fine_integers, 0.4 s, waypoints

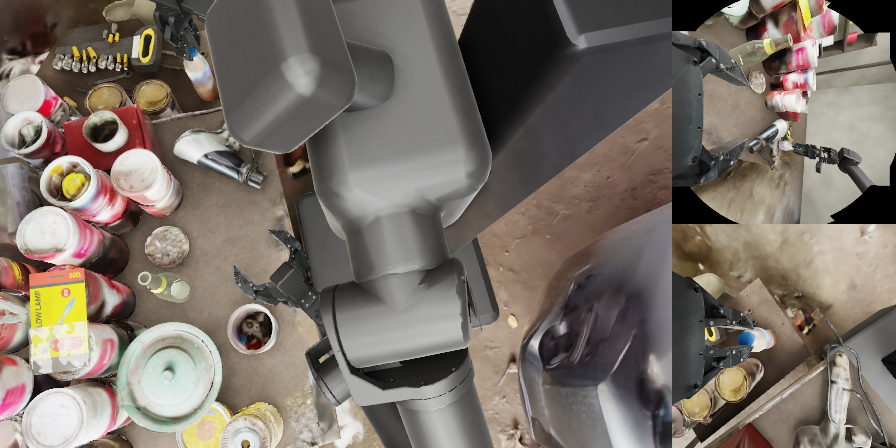R 320 -540 196, 0 0 -100, 55 84 0, 32. L 216 18 280, 57 -75 -34, -80 -60 0, 98. Camera 75 241 1175, -5 -26 -96, -98 17 0
31991,-54018,19601,8950,30083,52,3182,21624,1847,27969,19863,-9897,13970,9807

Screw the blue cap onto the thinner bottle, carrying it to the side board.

32029,-54079,18959,8970,30074,38,0,21619,1845,27963,19880,-9911,13967,9794
